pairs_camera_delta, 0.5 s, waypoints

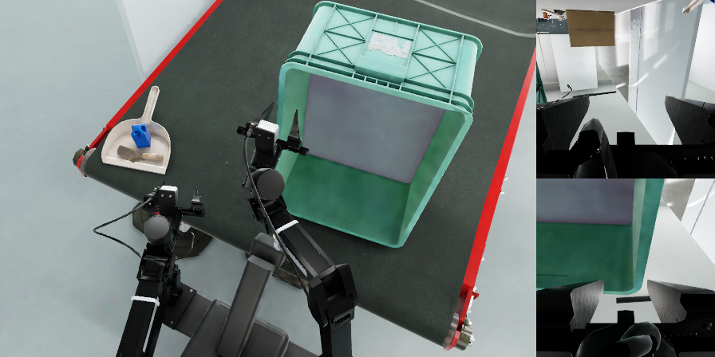R 36 -154 1057, 35 -94 7, -92 -33 21, 55. L -239 22 1282, 14 -82 55, -99 -12 8, 84. Camera 1329, 0 -53 -85

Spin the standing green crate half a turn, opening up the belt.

R: position x=+83 y=+43 z=-14 rotation rx=-22.4 ry=-3.5 rz=-4.4 grip=-1 | L: position x=+0 y=+0 z=+0 grip=+1
